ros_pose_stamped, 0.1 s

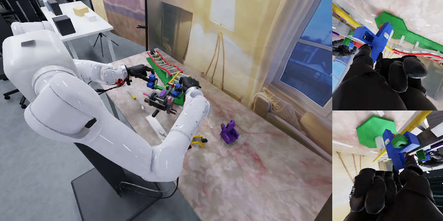R 499 -41 207, -30 81 -50, -92 -39 -9, 24, tips -14 -133 179, -13 -170 182, -18 -134 104, -4 -136 98, 14 -135 95. L 424 131 191, 39 -88 -26, 91 40 3, 23, tips 12 137 193, 11 171 182, 1 131 108, 14 131 99, 30 132 94. Camera 39 -550 773, 39 54 -75, 81 -59 0
right_pose: {position: {x: 0.4988, y: -0.0405, z: 0.2070}, orientation: {x: -0.735, y: 0.458, z: 0.396, w: 0.306}}
right_gripper: {position: 0.0236}
right_thumb: {thumb_x: -0.0137, thumb_y: -0.1335, thumb_z: 0.1785}
right_index: {index_x: -0.0128, index_y: -0.1702, index_z: 0.1819}
right_middle: {middle_x: -0.0178, middle_y: -0.1341, middle_z: 0.1042}
right_ring: {ring_x: -0.0041, ring_y: -0.1361, ring_z: 0.0979}
right_little: {little_x: 0.0135, little_y: -0.1346, little_z: 0.0951}
left_pose: {position: {x: 0.4242, y: 0.1306, z: 0.1907}, orientation: {x: 0.441, y: 0.662, z: -0.323, w: 0.513}}
left_gripper: {position: 0.0230}
left_thumb: {thumb_x: 0.0119, thumb_y: 0.1369, thumb_z: 0.1935}
left_index: {index_x: 0.0110, index_y: 0.1711, index_z: 0.1820}
left_middle: {middle_x: 0.0009, middle_y: 0.1306, middle_z: 0.1082}
left_ring: {ring_x: 0.0140, ring_y: 0.1307, ring_z: 0.0986}
left_little: {little_x: 0.0302, little_y: 0.1317, little_z: 0.0940}

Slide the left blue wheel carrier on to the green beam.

right_pose: {position: {x: 0.4988, y: -0.0405, z: 0.2070}, orientation: {x: -0.734, y: 0.457, z: 0.397, w: 0.307}}
right_gripper: {position: 0.0107}
right_index: {index_x: -0.0128, index_y: -0.1703, index_z: 0.1820}
right_little: {little_x: 0.0136, little_y: -0.1346, little_z: 0.0953}
left_pose: {position: {x: 0.4270, y: 0.1274, z: 0.1901}, orientation: {x: 0.443, y: 0.658, z: -0.325, w: 0.515}}
left_gripper: {position: 0.0101}
left_thumb: {thumb_x: 0.0118, thumb_y: 0.1370, thumb_z: 0.1935}
left_index: {index_x: 0.0109, index_y: 0.1713, index_z: 0.1821}
